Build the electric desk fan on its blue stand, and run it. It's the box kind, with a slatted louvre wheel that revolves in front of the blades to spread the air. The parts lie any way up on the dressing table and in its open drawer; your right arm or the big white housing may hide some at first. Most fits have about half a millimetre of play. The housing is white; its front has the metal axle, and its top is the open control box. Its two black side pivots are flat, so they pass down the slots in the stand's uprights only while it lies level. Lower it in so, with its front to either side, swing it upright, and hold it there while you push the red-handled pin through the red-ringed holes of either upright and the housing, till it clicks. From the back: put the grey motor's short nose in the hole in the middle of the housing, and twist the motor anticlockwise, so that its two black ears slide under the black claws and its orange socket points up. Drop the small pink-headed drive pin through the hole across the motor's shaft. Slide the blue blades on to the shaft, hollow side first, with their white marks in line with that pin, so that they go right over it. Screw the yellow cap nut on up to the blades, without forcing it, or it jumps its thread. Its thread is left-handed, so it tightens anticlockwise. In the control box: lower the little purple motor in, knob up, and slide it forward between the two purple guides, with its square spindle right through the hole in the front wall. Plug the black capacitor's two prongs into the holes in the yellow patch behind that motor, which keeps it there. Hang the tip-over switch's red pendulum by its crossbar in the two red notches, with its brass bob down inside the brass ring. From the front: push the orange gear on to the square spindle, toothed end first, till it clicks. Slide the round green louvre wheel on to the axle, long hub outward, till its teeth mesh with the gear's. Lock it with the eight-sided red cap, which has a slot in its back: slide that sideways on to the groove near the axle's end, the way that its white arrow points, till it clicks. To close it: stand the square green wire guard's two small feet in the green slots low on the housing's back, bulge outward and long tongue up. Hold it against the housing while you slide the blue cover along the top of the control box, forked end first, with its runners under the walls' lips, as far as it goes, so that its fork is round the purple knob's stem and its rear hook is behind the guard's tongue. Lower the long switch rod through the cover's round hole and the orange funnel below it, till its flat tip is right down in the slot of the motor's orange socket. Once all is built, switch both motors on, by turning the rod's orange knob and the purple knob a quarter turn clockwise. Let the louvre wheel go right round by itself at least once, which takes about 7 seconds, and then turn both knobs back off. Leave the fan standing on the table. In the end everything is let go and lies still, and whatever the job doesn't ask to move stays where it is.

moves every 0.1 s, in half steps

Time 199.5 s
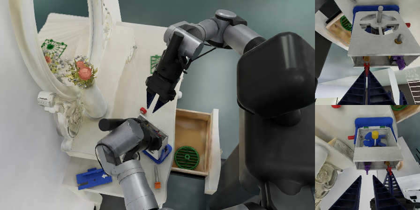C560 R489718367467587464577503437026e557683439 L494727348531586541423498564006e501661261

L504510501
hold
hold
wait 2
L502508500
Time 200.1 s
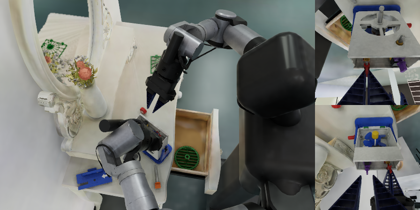C560 R489718367467587464577503437026e557683439 L494728348531586541423498564006e501662261

L502516502
L504520499
L502518500
L500516500
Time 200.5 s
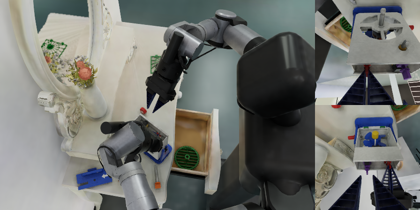C560 R489718367467587464577503437026e557683439 L495732349532586541423498564006e501664261

L500514500
L498514500
L500512500
L500510500
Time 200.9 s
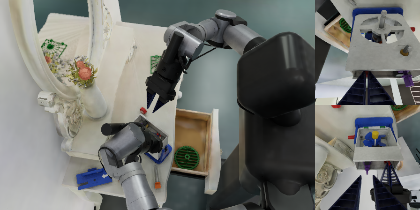C560 R489718367467587464577503437026e557683439 L495735349531586541423498564006e501665261

L500506500
hold
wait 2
R492494515495508493500 L500500500498500500535
R485490531490516487500 L500500500498500500535
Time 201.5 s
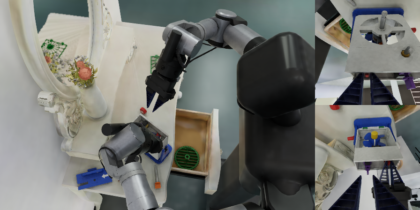C560 R488717369469587463575499434026e557682439 L495735349532586540423498564024e501665261

R477488544488524486500 L493480491500500502525
R477488548485526484500 L487464482500498502507
R473488547485528482500 L488444486498504511500
R470488543487528482500 L492434489493512517500
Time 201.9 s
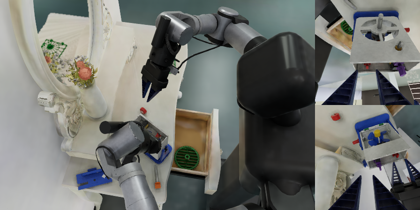C560 R483715378472587460560483422026e557681439 L493728346528588538424496565040e501660259

R463492522487524484500 L485432484492516528500
R456498505488524486500 L480442477491516532500
R461506486488522486500 L474460464489518532500
R466508479488522486500 L464476453489518532500
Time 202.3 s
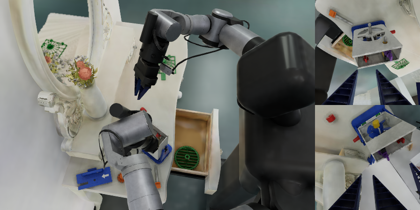C560 R475715378474586456543470415026e551681436 L487718340511595529435484575040e502650257

R473510472488520486500 L459488444489516532500
R475512470490520485500 L461492445489518532500
R477512469490518487500 L463500445487518532500e509494468
R479510469490516489500 L463506447489518532500e509500466
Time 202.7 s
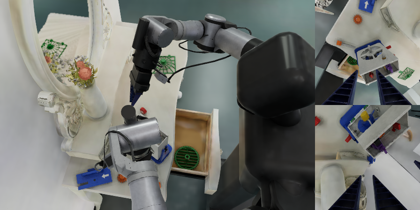C560 R470717372476585453527459413026e546682432 L478717328490597521450477584040e504646251

R481508471490516489500 L468520452491518530500
R481508473490516489500 L468532454489516530500
R482508475492516489500 L478546463487518530500
R484508476493514491500 L483554470489518530500
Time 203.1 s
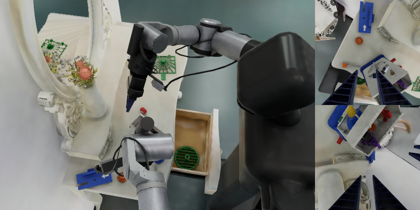C560 R466718367477583450513452413026e542684428 L470724320469594516468474591040e506648246

R486508476493512493500e486516478 L493562479489518530500
R486510478493512491500e486516478 L497566484489518530500
R489506480493512491500 L507568493488518528500
R487506484495510493500 L507570495488518528500e491558507
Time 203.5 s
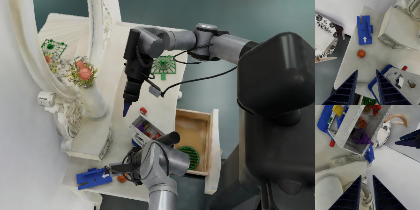C560 R464720362478582448502447415026e539686425 L467737318448584514486476596040e505655246

R489506483495508495500 L510570496488518528500e492570511
R490506485495508495500 L512572496488516528500
R492504487495508495500 L510570498488518528500
R492504489495506497500 L508572497488516528500
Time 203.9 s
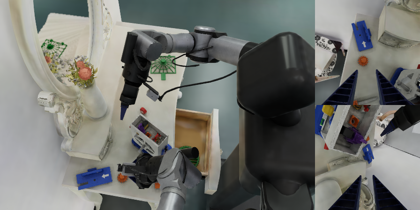C560 R462720359478581446495444417026e538687423 L468751318432571516504482598040e504669249

R492504489497506496500 L505572493488514528500
R494504491497506496500 L503570493488514528500
R497502494 L501542492493508517500e519566495
R498504498 L501536492492506513500e526564488
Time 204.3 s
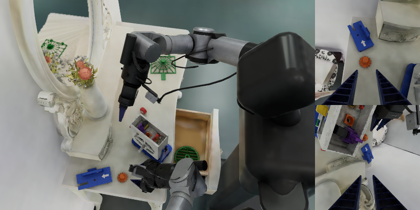C560 R461721358477581446492443418026e537687422 L468762318422559519517491598040e506683252

R497504496 L493536495495506519500
R497504496500502498500 L499542496492508515500
R499502496 L499528492494504511500
R500502498 L493518497497502509500e524536486
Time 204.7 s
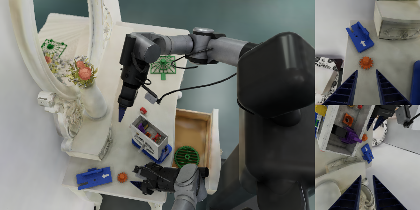C560 R461721358477581446491443419026e537687421 L468769318417551521522496597040e510692253

L491518497e527536481
L491518495500500502500
L489510498
L492510499499500504500
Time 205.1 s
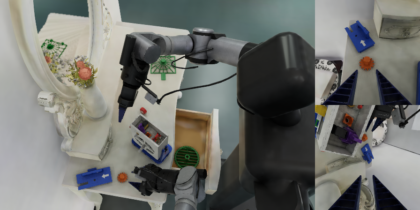C560 R461721357477581446491443419026e537688421 L466772318416550522524497597040e513697251

L494510501e515520496
Re499510492 L494512499498500502500e519522491
Re499510492 L493508497
L496502499
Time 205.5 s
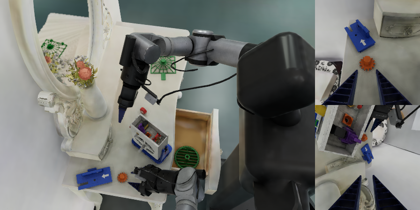C560 R461721357477581446491443419026e536689420 L465774318415549521524499597040e516700251

hold
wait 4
L485508504
L471516509
L478510503
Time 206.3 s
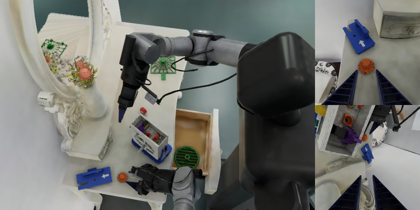C560 R461721357477581446491443419026e536689420 L462776319415548522524499597040e515700252

L480508501
L479512505
L476508504e507508503
L486504502e506508499
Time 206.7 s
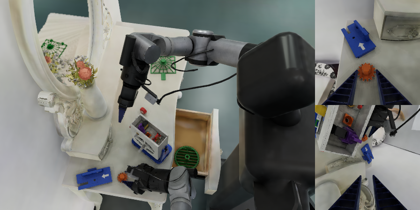C560 R461721357477581446491443419026e536689420 L458778320415548522524499597040e516701253

L492506499
L490508504
L486508502
L486506502
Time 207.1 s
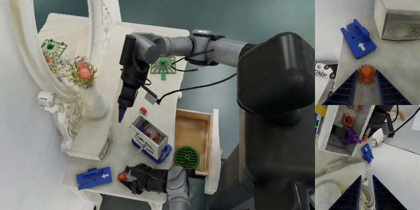C560 R461721357477581446491443419026e536689420 L456779320415548521524499597040e516702254

L486504502
L490504504
L494502501
hold
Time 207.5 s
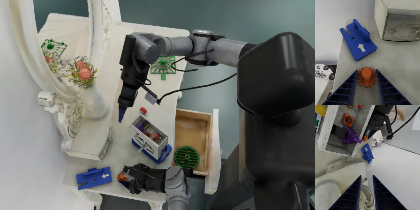C560 R461721357477581446491443419026e536689420 L455780321415548521524499597040e516702255

hold
hold
L498498500500502500460
L500498500500502500460
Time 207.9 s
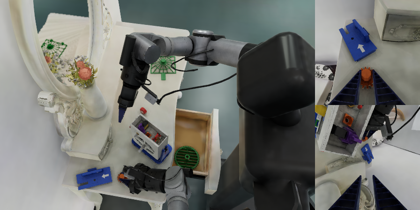C560 R461721357477581446491443419026e536689420 L454780321415548522524499597026e516702255

L500498498500500500475
L502500502500500500483
L500500500500500500483
L500500500500500500483
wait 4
L500480500
L502460500
